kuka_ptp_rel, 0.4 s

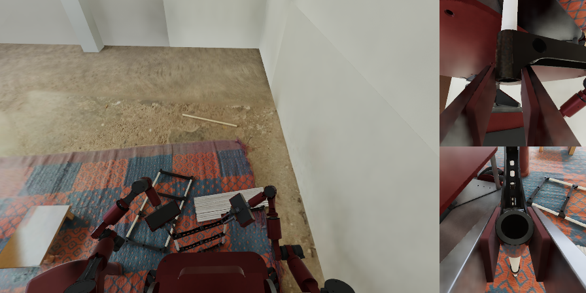R joints 140 -91 -93 -73 69 120 -65, 407 -71 392, -27 79 -55, 95 31 -3, 19. L joints -134 -75 132 -103 -102 109 -120, 324 191 434, -63 -46 -62, 61 -79 -4, 20. Camera -50 1 1460, 68 -4 -73, -3 -100 3

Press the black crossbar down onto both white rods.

R: PTP_REL {A1 0.01, A2 0.32, A3 -0.31, A4 -0.34, A5 0.12, A6 -0.18, A7 -1.39}
R: GRIP(0.0)
L: PTP_REL {A1 0.93, A2 0.32, A3 0.06, A4 -2.48, A5 1.63, A6 -1.02, A7 -0.60}
L: GRIP(0.0)
